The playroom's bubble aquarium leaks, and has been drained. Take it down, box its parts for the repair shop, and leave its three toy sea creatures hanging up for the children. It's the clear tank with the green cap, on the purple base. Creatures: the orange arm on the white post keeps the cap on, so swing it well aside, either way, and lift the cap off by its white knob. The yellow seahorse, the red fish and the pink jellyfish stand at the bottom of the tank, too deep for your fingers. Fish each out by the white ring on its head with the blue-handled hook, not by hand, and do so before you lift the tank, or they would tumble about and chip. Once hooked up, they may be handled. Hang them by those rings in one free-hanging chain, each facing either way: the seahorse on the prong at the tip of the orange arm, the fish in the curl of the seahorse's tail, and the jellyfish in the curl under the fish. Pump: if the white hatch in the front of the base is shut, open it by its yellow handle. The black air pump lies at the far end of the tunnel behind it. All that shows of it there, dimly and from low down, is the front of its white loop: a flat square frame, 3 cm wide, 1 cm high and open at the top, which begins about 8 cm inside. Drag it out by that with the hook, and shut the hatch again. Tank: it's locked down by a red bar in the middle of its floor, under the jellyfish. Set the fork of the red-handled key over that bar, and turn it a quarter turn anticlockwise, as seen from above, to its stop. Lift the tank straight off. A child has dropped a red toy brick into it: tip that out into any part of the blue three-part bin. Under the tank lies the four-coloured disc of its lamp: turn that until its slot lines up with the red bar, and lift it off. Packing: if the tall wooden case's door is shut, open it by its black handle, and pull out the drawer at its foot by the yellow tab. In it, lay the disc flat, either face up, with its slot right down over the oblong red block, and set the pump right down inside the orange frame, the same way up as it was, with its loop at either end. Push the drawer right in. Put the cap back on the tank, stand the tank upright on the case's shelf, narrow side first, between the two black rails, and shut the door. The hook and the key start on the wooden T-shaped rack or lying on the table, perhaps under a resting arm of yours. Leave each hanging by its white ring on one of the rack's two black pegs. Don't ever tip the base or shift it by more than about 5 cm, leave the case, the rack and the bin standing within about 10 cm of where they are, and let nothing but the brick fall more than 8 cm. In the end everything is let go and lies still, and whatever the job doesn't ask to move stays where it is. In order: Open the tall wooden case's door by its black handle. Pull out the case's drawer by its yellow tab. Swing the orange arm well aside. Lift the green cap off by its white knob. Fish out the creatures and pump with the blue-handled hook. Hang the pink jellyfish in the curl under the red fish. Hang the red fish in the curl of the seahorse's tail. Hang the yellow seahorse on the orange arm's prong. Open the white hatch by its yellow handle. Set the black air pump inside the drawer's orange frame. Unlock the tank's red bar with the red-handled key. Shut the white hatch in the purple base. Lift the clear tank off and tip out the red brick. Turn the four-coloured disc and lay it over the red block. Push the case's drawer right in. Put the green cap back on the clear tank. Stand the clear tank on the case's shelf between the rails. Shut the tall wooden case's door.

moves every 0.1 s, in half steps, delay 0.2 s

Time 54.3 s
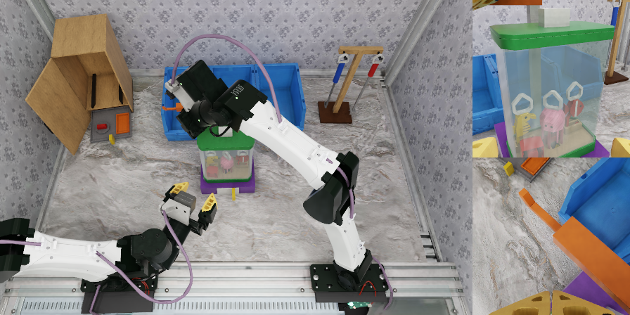C561 R466668372450576541565502576000 L476685331542500591591499458064

R504490537507510499500
R503490536507510499500
R506496538505510498500
R506498538505508498500
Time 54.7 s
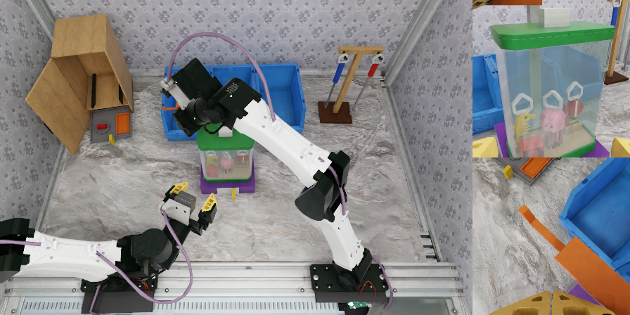C561 R464668373449576541566502575000 L476685331542500591591499458064

R508500534506508497500
R506500533507508499500
R503500531509508500500
R503500531509508500500
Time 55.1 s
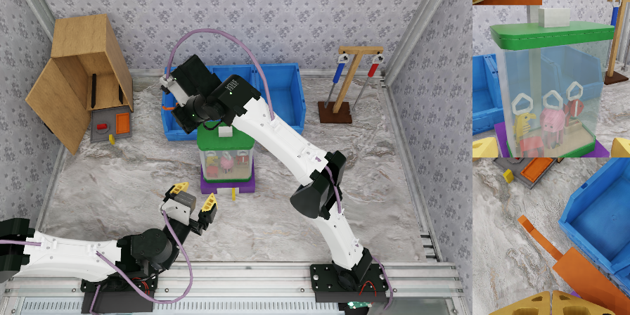C561 R463668374449576541566503575000 L476685331542500591591499458064

R503500531509508500500
R503500531509508500500
R503500531509508500500
R505500532509508500500
R503500531509508500500
R504500530507508499500
R505502528507508499500
R505502528507508499500
